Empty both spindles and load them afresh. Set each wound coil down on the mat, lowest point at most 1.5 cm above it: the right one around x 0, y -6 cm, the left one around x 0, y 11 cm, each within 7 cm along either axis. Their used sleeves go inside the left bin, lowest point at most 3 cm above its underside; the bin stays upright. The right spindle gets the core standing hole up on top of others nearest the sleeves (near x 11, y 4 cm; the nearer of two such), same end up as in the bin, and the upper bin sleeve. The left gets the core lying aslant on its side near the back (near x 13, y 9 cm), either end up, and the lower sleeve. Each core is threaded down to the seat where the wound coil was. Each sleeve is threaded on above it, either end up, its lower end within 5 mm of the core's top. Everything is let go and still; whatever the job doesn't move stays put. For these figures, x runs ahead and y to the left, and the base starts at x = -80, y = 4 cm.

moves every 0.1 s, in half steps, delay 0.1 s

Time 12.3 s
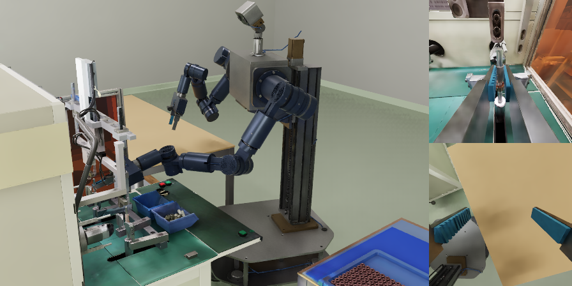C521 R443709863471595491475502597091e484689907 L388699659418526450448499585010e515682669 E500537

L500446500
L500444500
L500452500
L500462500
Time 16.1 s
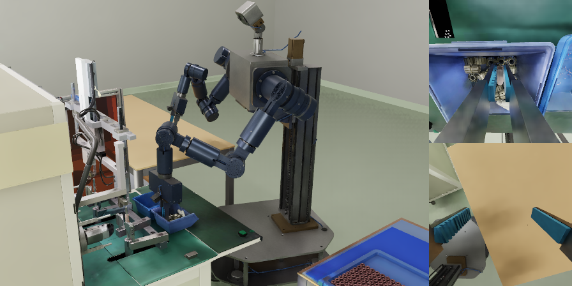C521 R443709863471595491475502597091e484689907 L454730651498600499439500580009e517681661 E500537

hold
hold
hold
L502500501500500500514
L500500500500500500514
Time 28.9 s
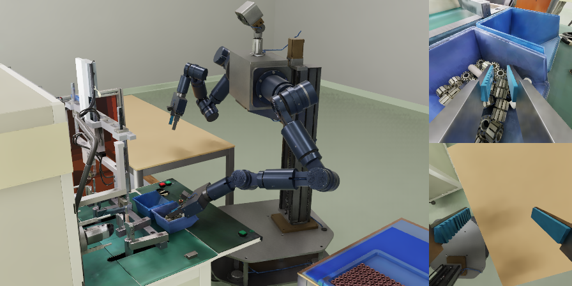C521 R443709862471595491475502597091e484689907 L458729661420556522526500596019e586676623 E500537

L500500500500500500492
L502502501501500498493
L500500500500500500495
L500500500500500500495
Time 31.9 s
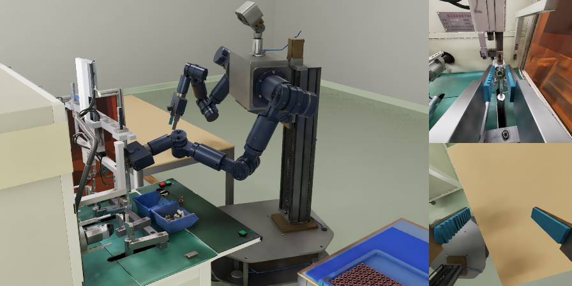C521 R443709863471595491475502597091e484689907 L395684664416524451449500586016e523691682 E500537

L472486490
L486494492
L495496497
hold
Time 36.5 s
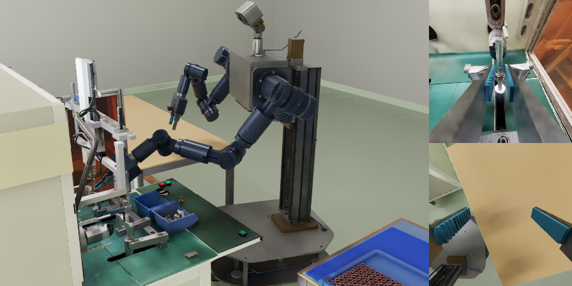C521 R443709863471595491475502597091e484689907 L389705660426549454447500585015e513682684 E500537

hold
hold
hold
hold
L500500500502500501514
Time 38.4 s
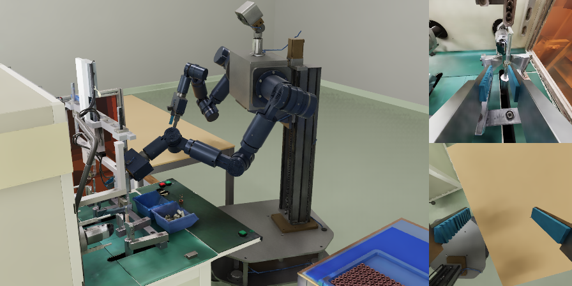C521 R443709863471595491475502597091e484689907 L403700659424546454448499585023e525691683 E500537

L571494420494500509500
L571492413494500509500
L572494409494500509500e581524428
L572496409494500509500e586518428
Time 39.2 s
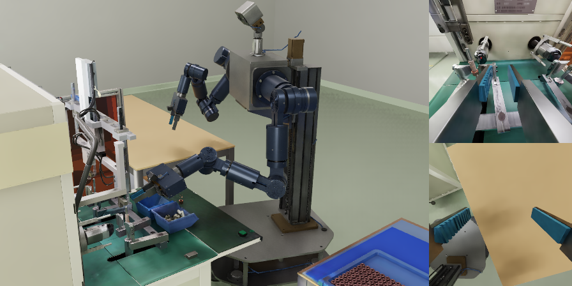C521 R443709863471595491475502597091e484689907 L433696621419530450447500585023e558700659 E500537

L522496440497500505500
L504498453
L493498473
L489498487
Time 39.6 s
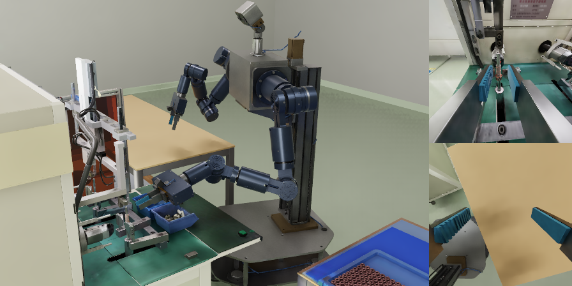C521 R443709862471595491475502597091e484689907 L436694610418527449447500585023e565699652 E500537

L493498494
hold
hold
hold
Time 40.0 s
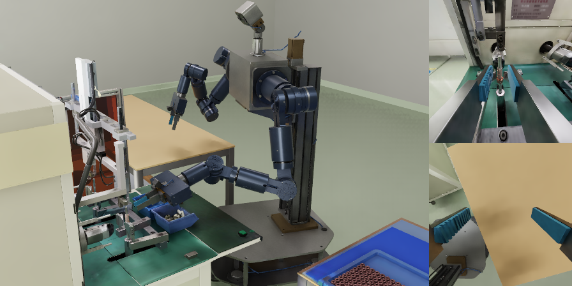C521 R443709862471595491475502597091e484689907 L435694609418527449447500585023e564698652 E500537

L496506499
L491512495
L484522490
L479528486
L478524488
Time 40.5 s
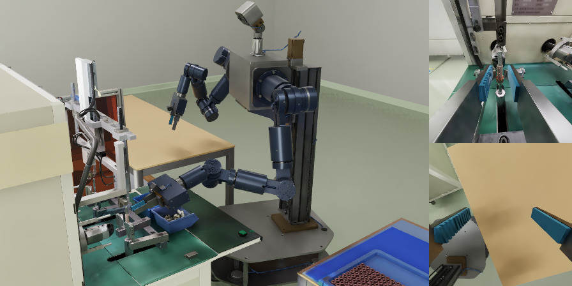C521 R443709862471595491475502597091e484689907 L433698608418527449447500585023e562698652 E500537

L478518488
L482512489
L486504490
L489502493
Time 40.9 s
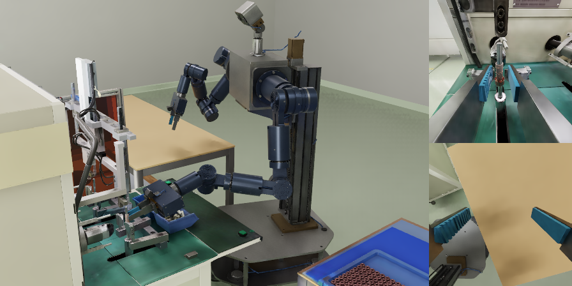C521 R443709862471595491475502597091e484689907 L428702605418527449447500585023e559698652 E500537

L493500496
L497500497
hold
hold
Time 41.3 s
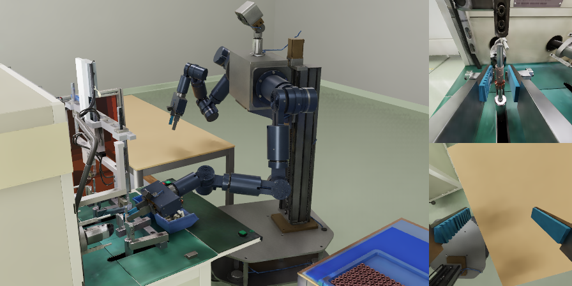C521 R443709862471595491475502597091e484689907 L427702604418527449447500585023e558698652 E500537

hold
L500500500499500502495
L500500500499500502495
L500500500500500500492
L500500500500500500492
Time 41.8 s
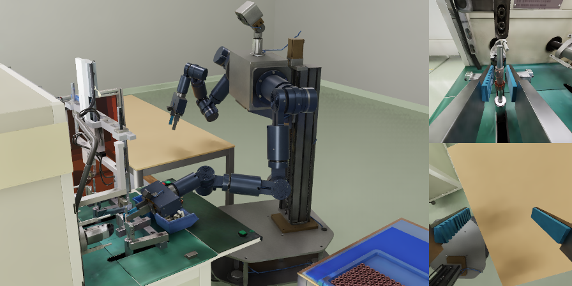C521 R443709862471595491475502597091e484689907 L427702604418526449447499585017e558698652 E500537

L500500500500500500494
L500500500500500500495
L500500500500500500495
L500500500500500500495
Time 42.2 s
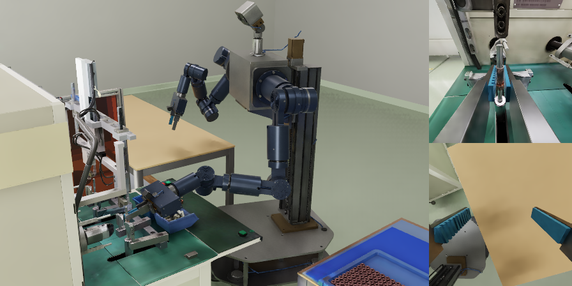C521 R443709862471595491475502597091e484689907 L427702604418526449447499585009e558698652 E500537

L500500500500500500495
L500492500500500500506
L500486500
L500470500
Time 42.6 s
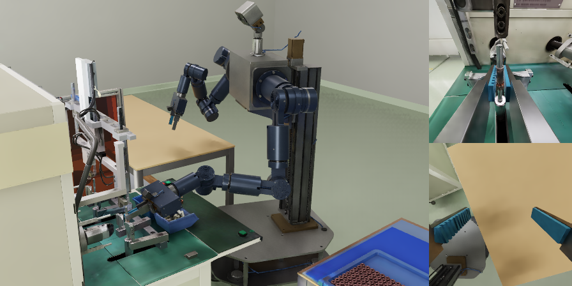C521 R443709863471595491475502597091e484689907 L427701604418526449447499585010e558698652 E500537

L499454502
L500446500
L500442500
L500450500
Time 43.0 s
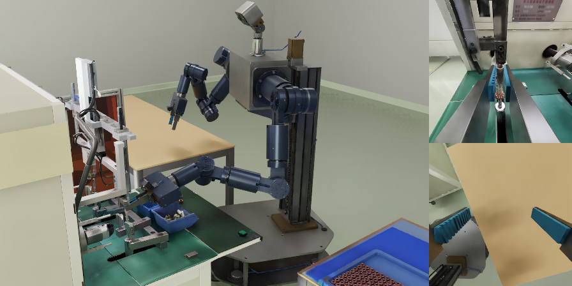C521 R443709863471595491475502597091e484689907 L427690604418526449447499585010e556695647 E500537

L500462500
L511474507
L521486514
L532502527503500495500
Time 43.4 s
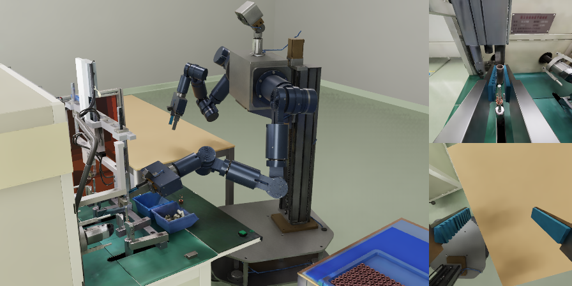C521 R443709863471595491475502597091e484689907 L429683606418526449447499585010e555694645 E500537

L541512540507500488500
L540528552517498476500
L536538557524496465500
L529538562527496460500
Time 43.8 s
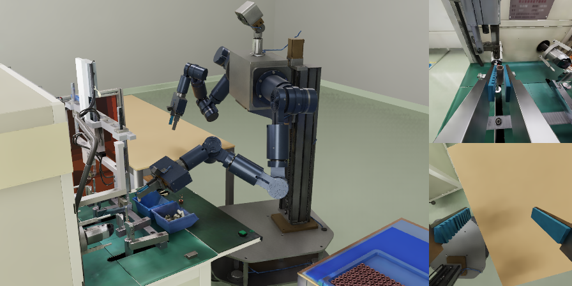C521 R443709862471595491475502597091e484689907 L438689616425546452446499584010e551693646 E500537

L526544563530496456500
L523540568531496454500
L523538568531496454500
L524538566533498455500
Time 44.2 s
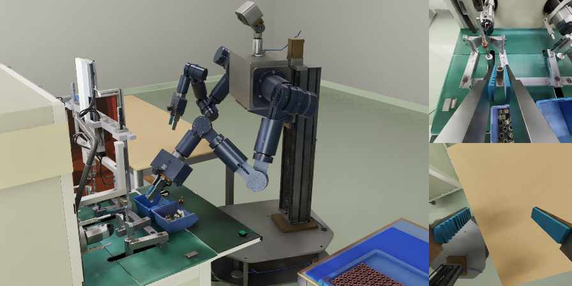C521 R443709862471595491475502597091e484689907 L444699631448578465442499582010e532686649 E500537

L524538566533498455500
L523538568531496454500
L525538569531496454500
L521542560527498462500
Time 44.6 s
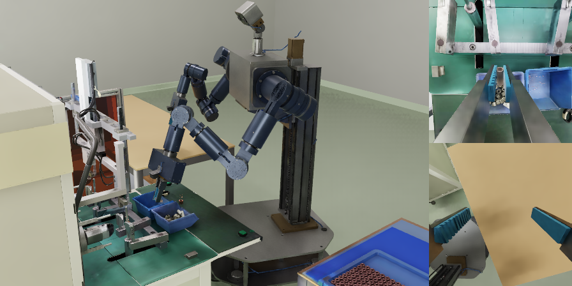C521 R443709862471595491475502597091e484689907 L449708645480597486440500580010e518679656 E500537

L518548548523498469500
L512552532516498479500
L505550518509498490500
L502536507e509506490
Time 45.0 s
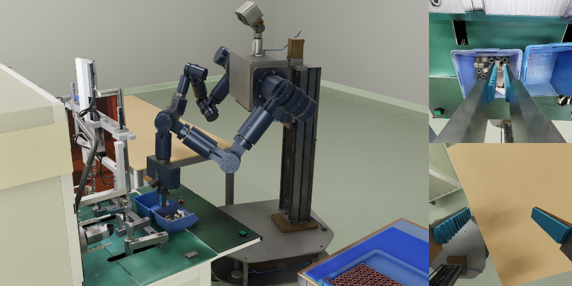C521 R443709863471595491475502597091e484689907 L452717652496600497439500579010e513675659 E500537

L501522502e507504488
L501510498
hold
hold
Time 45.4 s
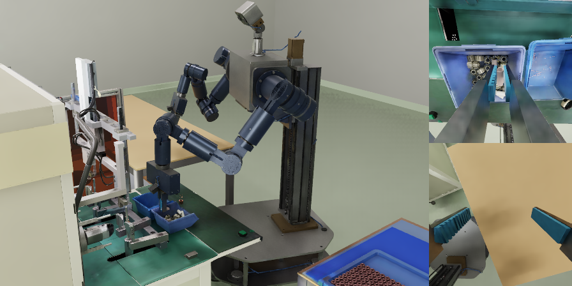C521 R443709863471595491475502597091e484689907 L452722653497600498439500579010e514677658 E500537

hold
L500508500
L502514501
L502524501
L502530499
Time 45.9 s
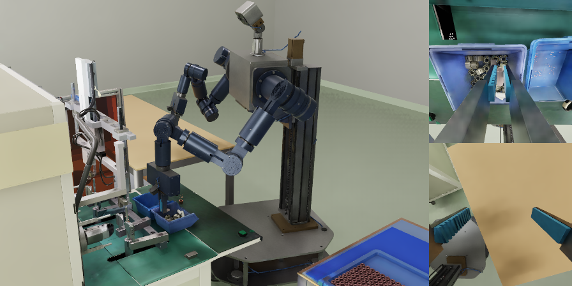C521 R443709863471595491475502597091e484689907 L452725654497600499439499579010e515678659 E500537

L502528499
L500520500
L500514500
L502508501
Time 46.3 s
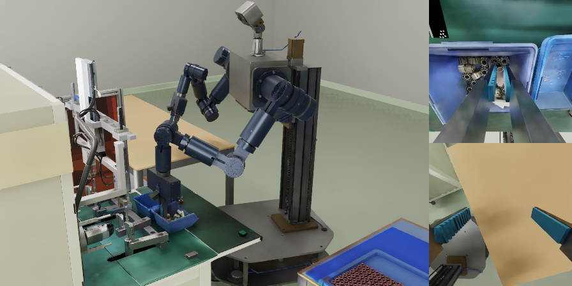C521 R443709863471595491475502597091e484689907 L452729654497600499439499579010e517679659 E500537

hold
hold
hold
hold
L500502500500500500514
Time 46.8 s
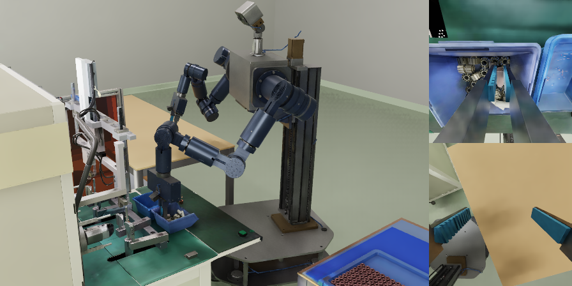C521 R443709863471595491475502597091e484689907 L452729654497600498439499579010e517680659 E500537

L500502500500500500505
L500500500500500500495
hold
hold
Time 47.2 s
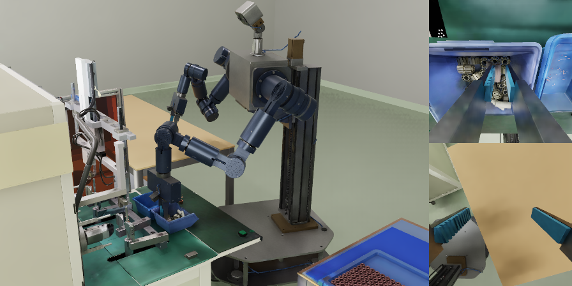C521 R443709863471595491475502597091e484689907 L453730654497600498439499579015e517680659 E500537

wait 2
L500494500
L500488500
L498466499
L498448499
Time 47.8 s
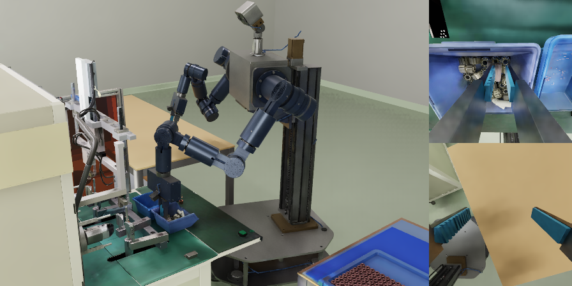C521 R443709863471595491475502597091e484689907 L453726653497600498439500579015e516678659 E500537

L501442502501492496500
L505442505502482494500
L508462510503470490500
L511484511504460486500
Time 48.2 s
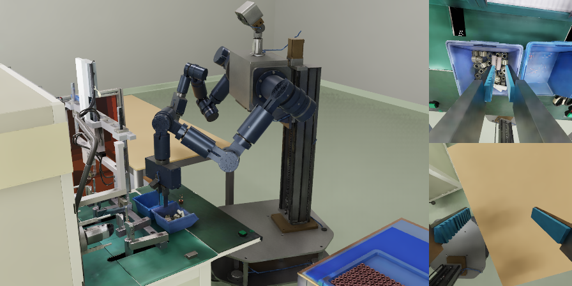C521 R443709863471595491475502597091e484689907 L453716654501600499431501572015e511674660 E500537

L513494514504454485500
L514500516507452483500e483480510
L514500516507452483500e486480505
L514502516507452483500
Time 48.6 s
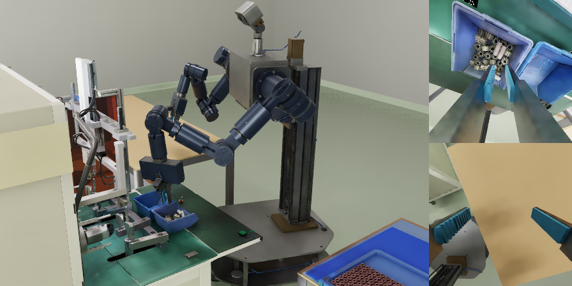C521 R443709863471595491475502597091e484689907 L457715658514599507409510539015e507669664 E500537

L512502516506452485500
L512502516504450485500
L514502516505450483500
L514502516507450483500
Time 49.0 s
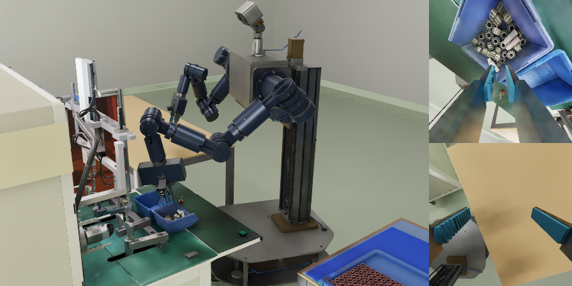C521 R443709863471595491475502597091e484689907 L460716661522596518402522503015e504666666 E500537

L512502516507452483500
L512502516507452483500
L511510513504458486500
L511518513503464488500
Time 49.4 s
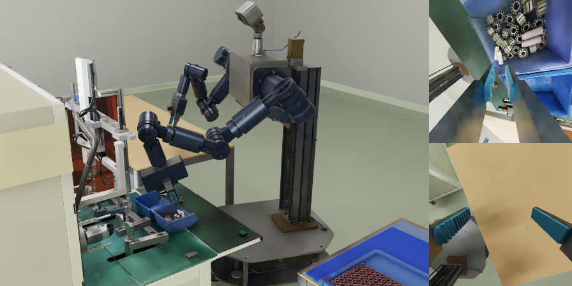C521 R443709863471595491475502597091e484689907 L463717665525592530411534470015e504665667 E500537

L508528508502476492500
L503536503501488496500e513516491
L502528501e509512488
L502518501
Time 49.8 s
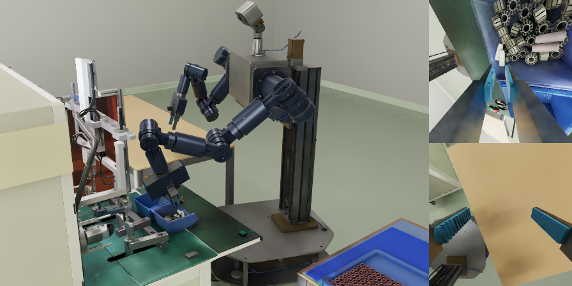C521 R443709863471595491475502597091e484689907 L464722666525591534417538460015e505667668 E500537

L500510500
hold
hold
hold
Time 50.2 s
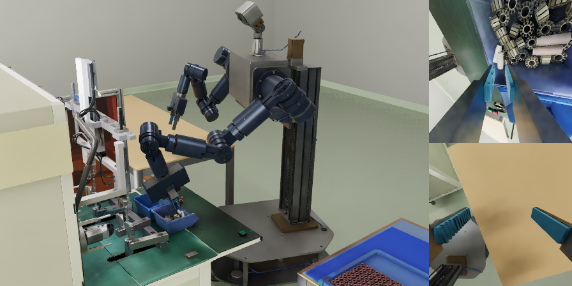C521 R443709863471595491475502597091e484689907 L464724666525591534417538460015e506669667 E500537

L502506501500496500500
L504512501500494500500
L508518502498492499500
L510524503499488498500
L507520504501492498500
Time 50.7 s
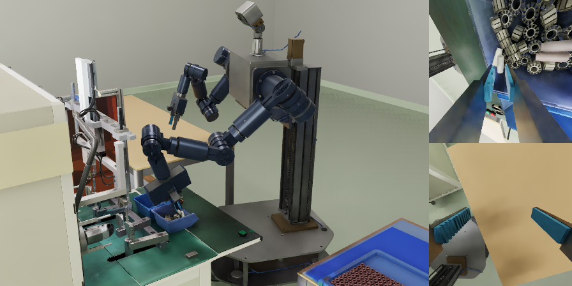C521 R443709863471595491475502597091e484689907 L466728667524591535420539454015e508671668 E500537

L503514505
L501508502
L502504501
L501502502
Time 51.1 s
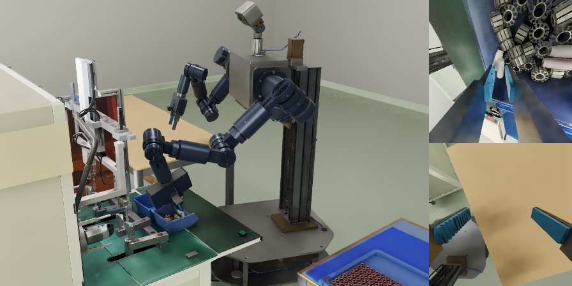C521 R443709863471595491475502597091e484689907 L467730667523590536421539453015e509673668 E500537

hold
hold
hold
L500500500500500500495
L500500500500500500495
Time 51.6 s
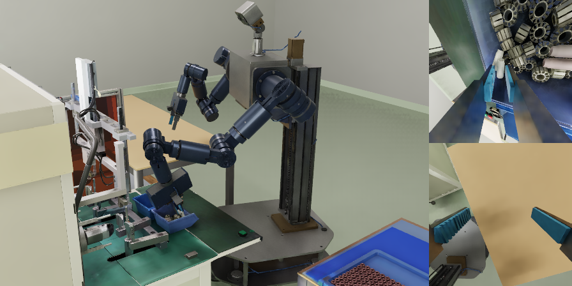C521 R443709863471595491475502597091e484689907 L467730667523591536420539453012e509673669 E500537

L500500500500500500495
L500500500500500500495
L500500500500500500495
L500500500500500500495
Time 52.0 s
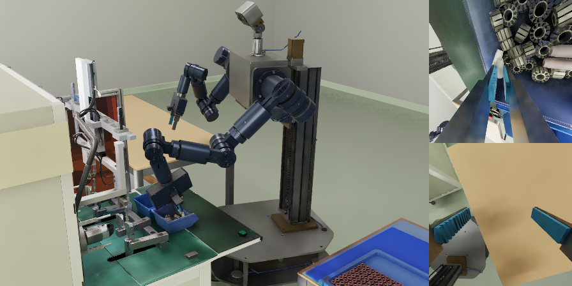C521 R443709863471595491475502597091e484689907 L467730667523591536420539453009e509673669 E500537

L500500500500500500495
L500500500500500500506
hold
hold
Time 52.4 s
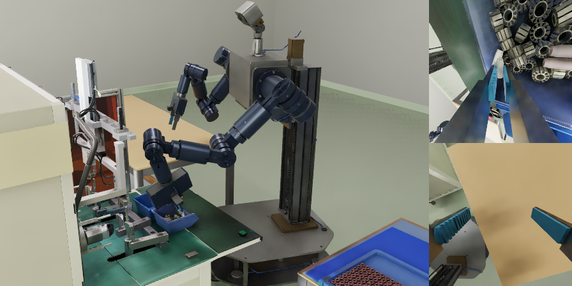C521 R443709863471595491475502597091e484689907 L467730667523591536420539453009e509673669 E500537

hold
L499498498
L499496498
L499486498
L497476495
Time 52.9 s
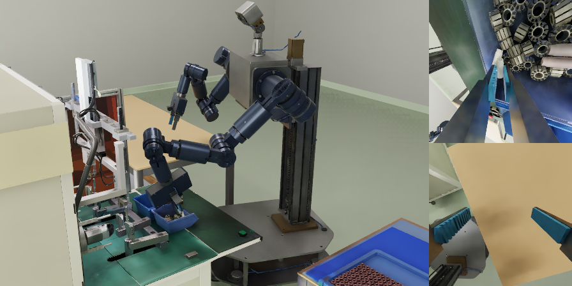C521 R443709863471595491475502597091e484689907 L466729667523591535420539453009e508672669 E500537

L498470499499506504500
L503468505500512506500
L510480517501520511500
L516490527500528515500
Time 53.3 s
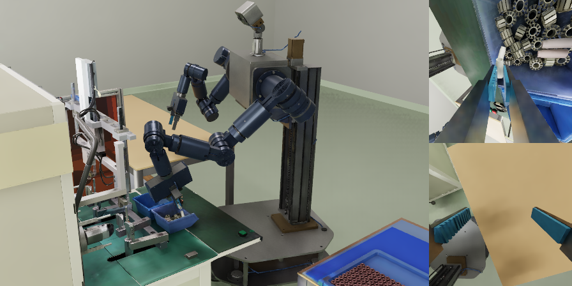C521 R443709863471595491475502597091e484689907 L467723668521592534415534460009e509673670 E500537

L518502532500534516500
L521508537499538518500
L523510537501538519500
L522512535501538519500e536540504
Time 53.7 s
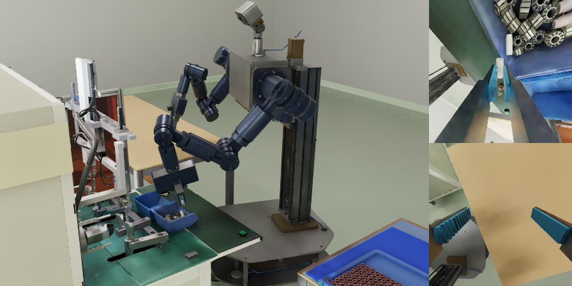C521 R443709863471595491475502597091e484689907 L470723674517594529404523482009e513680675 E500537

L522516533501540519500e541540494
L523520529499540518500
L521526522500534516500
L519528515500530515500
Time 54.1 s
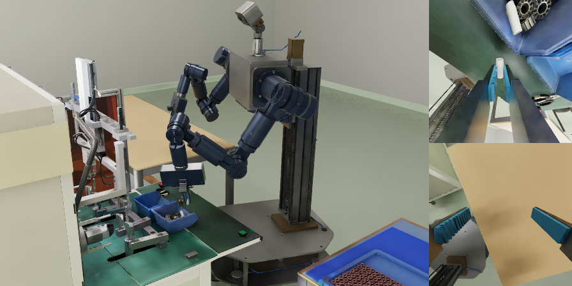C521 R443709863471595491475502597091e484689907 L475727681510596524401507515009e522689675 E500537

L514528510501522511500e538524475
L509526505500514506500e531516469
L506520500499506504500
L502516501
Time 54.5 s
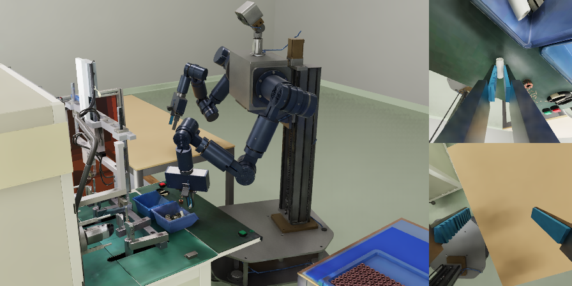C521 R443709863471595491475502597091e484689907 L477733683507597524403501526009e529693671 E500537

L500512500
L500508500e506500479
L502504501e504498478
hold
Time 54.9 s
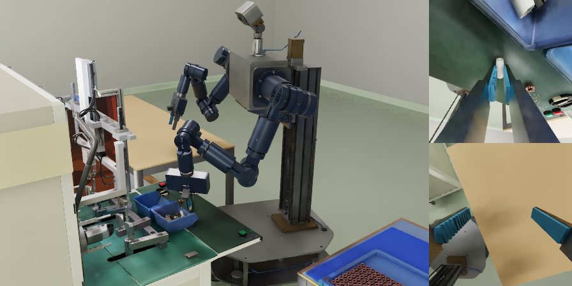C521 R443709863471595491475502597091e484689907 L477734683507597524404501526009e530693670 E500537

hold
hold
hold
L500500500500500500514
L500500500500500500508
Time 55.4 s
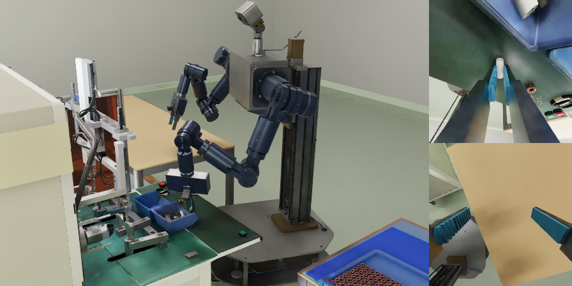C521 R443709863471595491475502597091e484689907 L477734683507597523404501526019e530693669 E500537

hold
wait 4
L499500498
L499502498502500499500
L499506496
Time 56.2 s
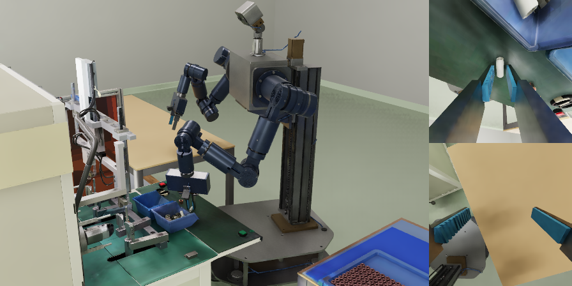C521 R443709863471595491475502597091e484689907 L477734683507597524403501526018e530693668 E500537

L498508493504502499500e505496472
L499506496e504494470
L499502496
hold
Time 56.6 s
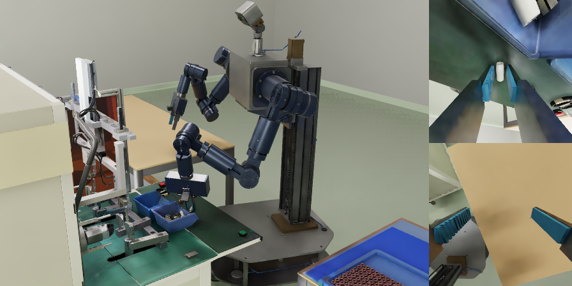C521 R443709863471595491475502597091e484689907 L477736682508596526404501527018e531692665 E500537

hold
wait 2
L500500500502500501495
L500500500502500501495
L500500500500500500493
